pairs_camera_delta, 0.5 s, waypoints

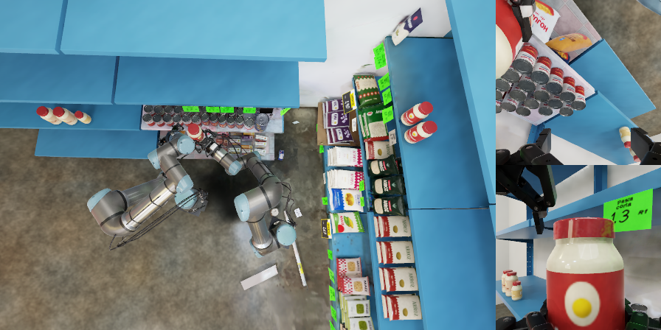R -294 -179 1469, -75 -65 11, 66 -73 18, 70. L -421 -164 1366, -53 -26 81, -65 74 -18, 87. Camera 1656, 5 -20 -98

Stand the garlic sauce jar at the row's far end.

R: position x=-80 y=+26 z=+21 rotation rx=+0.3 ry=-1.4 rz=-6.7 grip=-40 | L: position x=+0 y=+0 z=-1 rotation rx=-0.4 ry=+0.2 rz=+0.0 grip=+1
